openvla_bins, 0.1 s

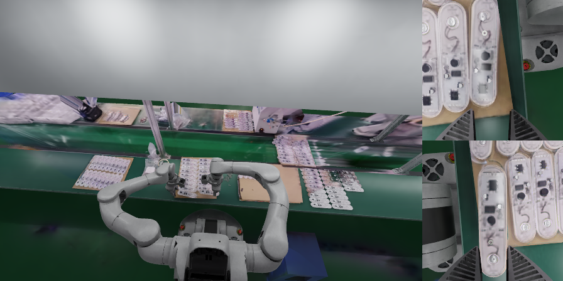R 28 373 1246, -1 65 76, 12 -75 65, 34. L -263 380 1283, -2 65 76, -19 74 -64, 44. Camera 1255, 2 -65 -76

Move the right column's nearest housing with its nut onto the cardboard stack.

138 127 129 128 127 128 53 128 128 128 128 128 128 96
